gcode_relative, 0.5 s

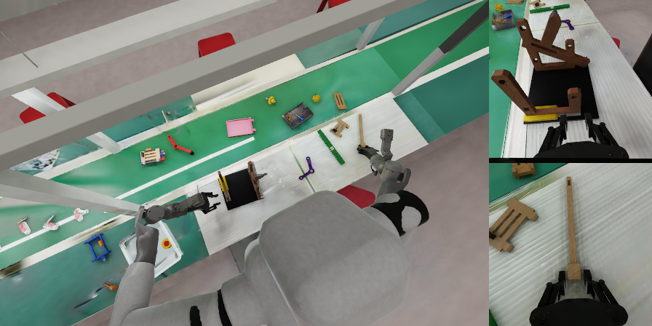R 208 -612 16, 59 -37 -72, -54 -84 0, 28. L 287 148 83, -12 -86 -50, -99 14 0, 28. Camera 129 95 1014, 26 -13 -96, -45 -89 0

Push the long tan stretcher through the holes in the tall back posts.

T1 G91 G1 X-0.3 Y-0.2 Z1.1 A-0.3 B-0.2 C0.2 S0.0
T2 G91 G1 X0.0 Y0.0 Z0.0 A0.0 B0.0 C0.0 S25.4
